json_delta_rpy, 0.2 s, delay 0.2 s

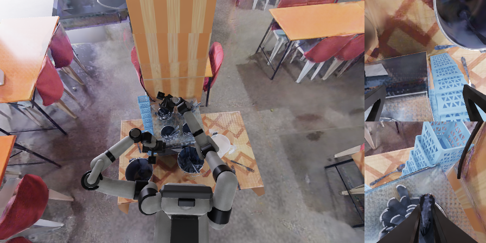R 597 169 336, 15 71 -69, 99 -15 7, 14. L 307 188 268, 1 1 -100, -2 100 1, 89. Camera -121 23 1398, 50 0 -87, 4 -100 2

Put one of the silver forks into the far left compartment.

{"right": {"position": {"x": -0.1, "y": -0.7, "z": -4.6}, "grip": 0.08}, "left": {"grip": 1.00}}
